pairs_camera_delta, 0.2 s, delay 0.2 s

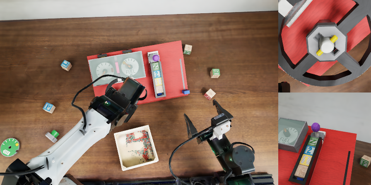R 196 57 735, -42 -83 35, 90 -43 8, 99. L -70 34 808, -8 -12 99, 82 56 14, 71. Camera 895, 1 -36 -93

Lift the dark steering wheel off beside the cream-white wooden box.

R: position x=+0 y=+0 z=+0 | L: position x=+10 y=-14 z=+9 rotation rx=+1.0 ry=-1.4 rz=+0.1 grip=-1
